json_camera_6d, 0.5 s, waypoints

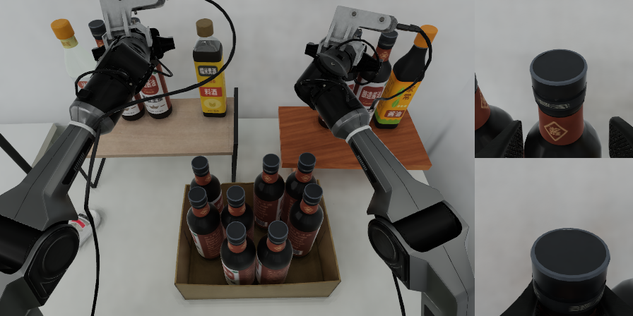R 236 -230 640, 47 -50 73, 88 35 -33, 28. L -202 -234 617, -20 -49 85, 97 -20 12, 51. Camera 708, -4 -61 -79
{"right": {"position": [0.236, -0.230, 0.640], "rotation": [0.096, -0.792, -0.602, 0.877, 0.354, -0.326], "gripper": 0.028}, "left": {"position": [-0.202, -0.234, 0.617], "rotation": [-0.106, -0.848, -0.519, 0.973, -0.195, 0.120], "gripper": 0.051}}

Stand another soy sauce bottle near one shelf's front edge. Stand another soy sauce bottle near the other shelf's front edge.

{"right": {"position": [0.228, -0.231, 0.582], "rotation": [-0.004, -0.744, -0.668, 0.859, 0.339, -0.383], "gripper": 0.051}, "left": {"position": [-0.210, -0.243, 0.584], "rotation": [-0.032, -0.810, -0.585, 0.971, -0.165, 0.175], "gripper": 0.051}}
